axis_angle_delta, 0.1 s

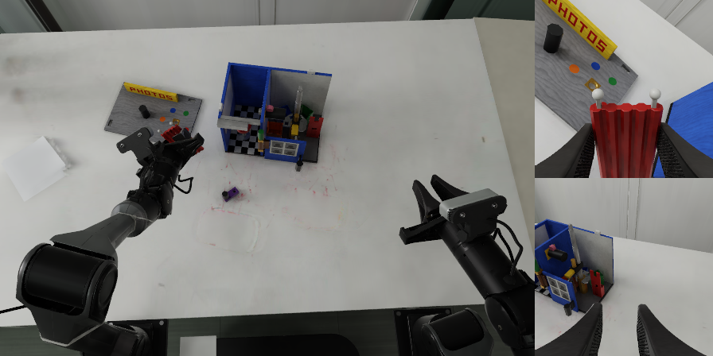R 223 -231 305, 89 25 -38, 27 -96 -1, 25. L 412 216 107, 82 -7 -57, 26 -84 48, 45. Camera 4 38 957, 35 -2 -94, -3 -100 1

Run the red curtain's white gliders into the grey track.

right position: 0.0 0.0 0.0; rotation: 0.34 -0.94 0.10 0.1; gripper: 2.5
left position: 0.0 -1.1 1.9; rotation: 0.65 -0.62 -0.44 13.7; gripper: 0.0
